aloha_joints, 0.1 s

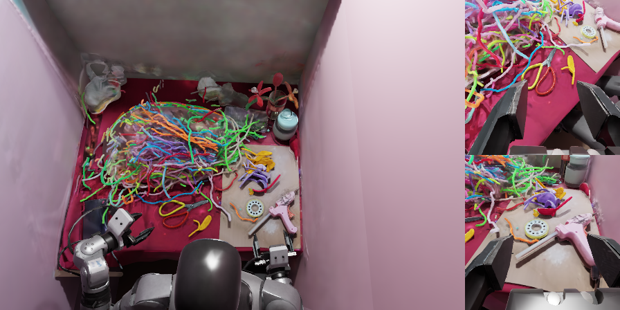R joints 51 -17 13 -42 7 -3 3, 160 -138 95, 92 18 -33, 19 -98 -1, 80. L joints 23 44 56 -45 -28 60 -74, 170 219 155, 55 -59 -59, -65 -75 14, 51. Camera 42 -20 1108, 34 1 -94, 5 -100 1
[0.406, 0.773, 0.982, -0.787, -0.484, 1.046, -1.286, 0.64, 0.894, -0.299, 0.227, -0.734, 0.122, -0.052, 0.054, 1.00]

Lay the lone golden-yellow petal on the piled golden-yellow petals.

[0.334, 0.798, 0.589, -0.788, -0.403, 0.971, -1.141, 0.62, 0.894, -0.299, 0.227, -0.734, 0.122, -0.052, 0.054, 1.00]
